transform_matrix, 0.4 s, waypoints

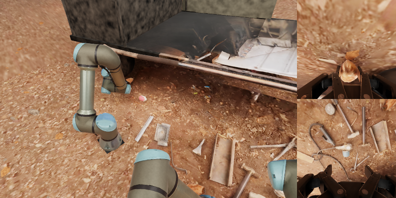R 376 -470 423, 49 -2 -87, 3 100 -1, 88. L 418 840 24, 64 18 -75, -27 96 0, 46. Camera -256 -338 1103, 45 57 -69, 79 -62 0
right matrix: -0.871 0.029 0.490 0.376 0.020 1.000 -0.023 -0.470 -0.491 -0.010 -0.871 0.423; gripper: 0.088
left matrix: -0.719 -0.270 0.640 0.418 -0.200 0.963 0.182 0.840 -0.666 0.003 -0.746 0.024; gripper: 0.046

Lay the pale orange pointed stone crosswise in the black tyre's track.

left matrix: -0.719 -0.270 0.640 0.418 -0.199 0.963 0.182 0.844 -0.666 0.003 -0.746 0.019; gripper: 0.007
